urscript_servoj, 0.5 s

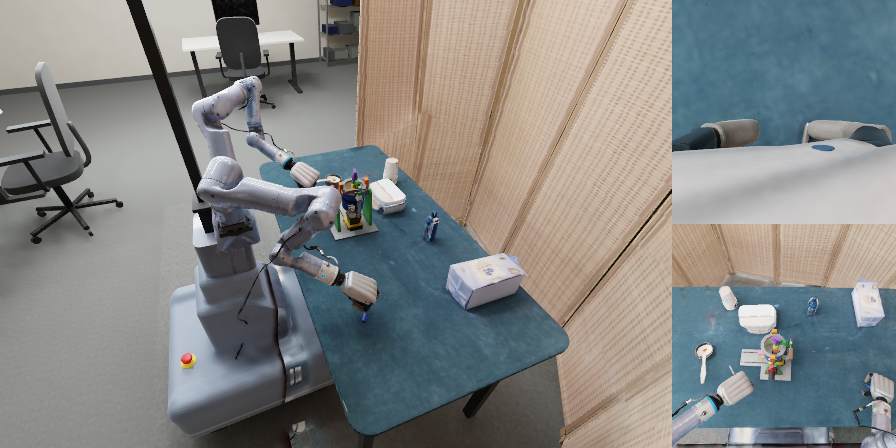R joints 57 -83 -24 -117 -2 98 -8, 328 -366 38, 10 33 -94, 91 -41 -5, 38, tips -9 106 114, -24 138 134, -28 82 82, -48 88 81, -64 89 70. L joints -42 -66 3 -122 74 51 68, 298 153 109, 17 17 -97, 52 -85 -6, 13, tips -17 110 100, -2 124 133, 8 89 66, 27 85 67, 45 85 61. Camera 66 -923 873, 24 73 -65, 95 -32 -1
servoj([0.9911, -1.4468, -0.4104, -2.0482, -0.0297, 1.7050, -0.1430]) # right
rq_move(162) # right
set_thumb([-0.009, 0.106, 0.114]) # right
set_index([-0.024, 0.138, 0.134]) # right
set_middle([-0.028, 0.082, 0.082]) # right
set_ring([-0.048, 0.088, 0.081]) # right
set_little([-0.064, 0.089, 0.070]) # right
servoj([-0.7390, -1.1492, 0.0611, -2.1228, 1.2839, 0.8942, 1.1791]) # left
rq_move(223) # left
set_thumb([-0.017, 0.110, 0.100]) # left
set_index([-0.002, 0.124, 0.133]) # left
set_middle([0.008, 0.089, 0.066]) # left
set_ring([0.027, 0.085, 0.067]) # left
set_little([0.045, 0.085, 0.061]) # left

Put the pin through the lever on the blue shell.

servoj([0.9469, -1.4581, -0.3584, -2.0022, 0.1377, 1.7494, -0.1644]) # right
rq_move(170) # right
servoj([-0.8002, -1.1856, 0.0671, -2.1658, 1.3668, 0.8311, 1.1474]) # left
rq_move(255) # left
